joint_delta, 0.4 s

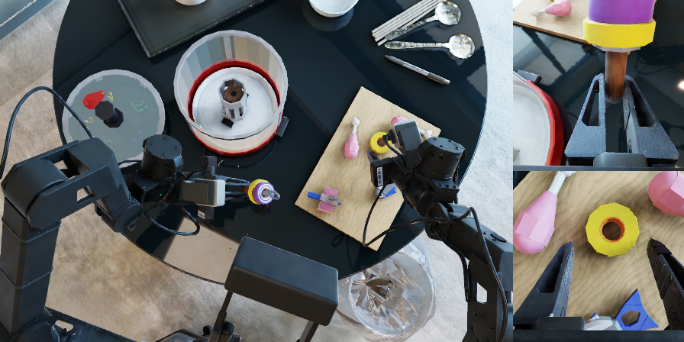R joints 17 115 -78 -14 5 -20, 510 -163 37, 53 35 -77, 55 -83 0, 58. L joints -24 107 -28 -68 -36 48, 332 76 100, 34 -85 -39, -94 -28 -21, 15. Camera 239 19 960, 15 6 -99, 34 -94 0

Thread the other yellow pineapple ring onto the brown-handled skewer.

R504524476495501500501 L500496500499501502485
